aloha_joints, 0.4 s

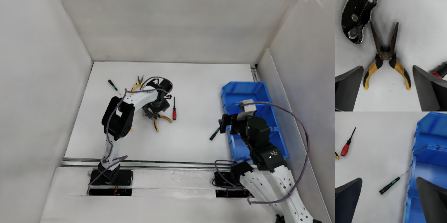R joints 21 28 42 -36 8 3, 219 -244 243, 91 20 -36, 21 -98 0, 89. L joints -33 121 93 -57 -16 -69, 354 95 41, 22 18 -96, 61 -80 -1, 84. Camera -165 34 972, 50 0 -87, 1 -100 1
[-0.576, 2.106, 1.616, -0.994, -0.272, -1.203, 0.94, 0.370, 0.492, 0.728, -0.621, 0.137, 0.051, 1.00]

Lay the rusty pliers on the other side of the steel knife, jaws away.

[-0.590, 2.096, 1.583, -0.996, -0.257, -1.210, 0.95, 0.370, 0.492, 0.728, -0.621, 0.137, 0.051, 1.00]
